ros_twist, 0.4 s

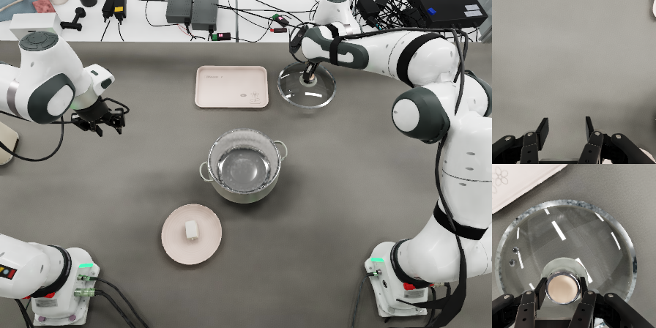R 716 -307 99, 1 0 -100, 85 -52 0, 48. L 381 374 244, -1 0 -100, 12 -99 0, 54. Camera -77 -10 1032, 40 -3 -92, -2 -100 3

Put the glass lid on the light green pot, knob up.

right_twist: {linear: {x: -0.099, y: 0.075, z: 0.077}, angular: {x: 0.00, y: 0.00, z: 0.00}}
right_gripper: {position: 0.008}
left_twist: {linear: {x: 0.000, y: 0.000, z: 0.000}, angular: {x: 0.00, y: 0.00, z: 0.00}}
left_gripper: {position: 0.054}
